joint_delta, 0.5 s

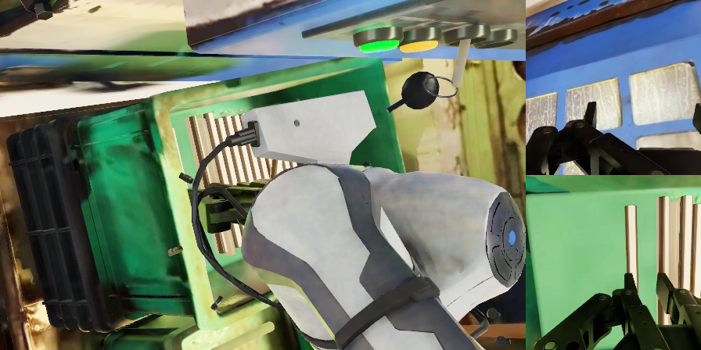R joints -54 12 28 -133 2 151 123, 508 -431 135, 16 6 -99, 47 -88 2, 26. L joints 1 -63 9 -161 5 127 4, 352 264 409, 49 -2 -87, 0 100 -3, 88. Camera 292 91 817, 28 -63 -73, 16 -71 68

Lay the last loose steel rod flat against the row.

R568553412576352518716501 L500500500500500500500501
